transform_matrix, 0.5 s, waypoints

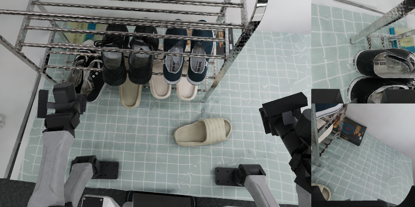R 204 -323 282, 81 -3 -59, 26 -88 40, 49. L 271 344 142, 56 36 -75, 83 -17 53, 16. Camera 23 48 915, 30 1 -96, 5 -100 0
right matrix: 0.523 0.264 0.810 0.204 0.481 -0.876 -0.025 -0.323 0.703 0.403 -0.586 0.282; gripper: 0.049
left matrix: -0.065 0.829 0.556 0.271 0.920 -0.167 0.356 0.344 0.387 0.534 -0.751 0.142; gripper: 0.016

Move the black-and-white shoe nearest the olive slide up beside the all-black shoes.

right matrix: 0.524 0.266 0.809 0.204 0.482 -0.876 -0.025 -0.323 0.702 0.403 -0.587 0.282
left matrix: -0.094 0.805 0.586 0.268 0.915 -0.163 0.370 0.348 0.393 0.571 -0.721 0.162; gripper: 0.001
